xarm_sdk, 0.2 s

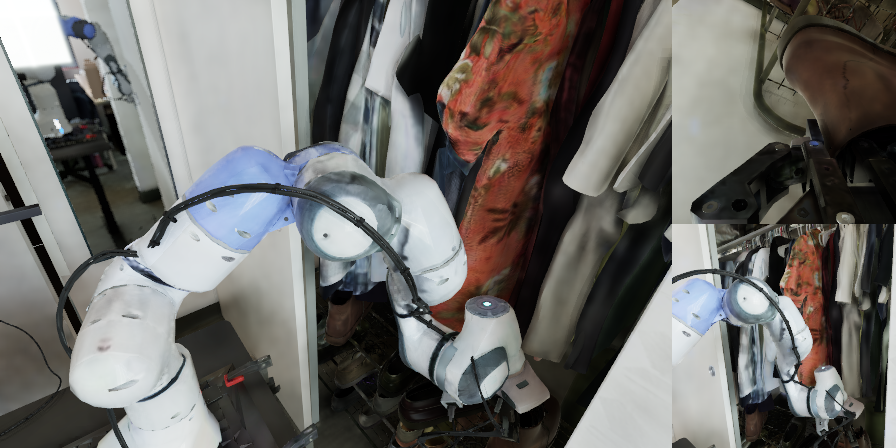R 568 -322 -62, 21 -26 -94, 87 49 5, 12. Camera 8 -481 737, 48 69 -54, 82 -57 0
arm.set_servo_cartesian([568.5, -321.6, -61.6, 176.7, 19.4, 118.2])
arm.set_gripper_position(117)

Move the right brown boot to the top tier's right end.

arm.set_servo_cartesian([573.8, -322.3, -76.9, 176.0, 19.8, 117.6])
arm.set_gripper_position(2)
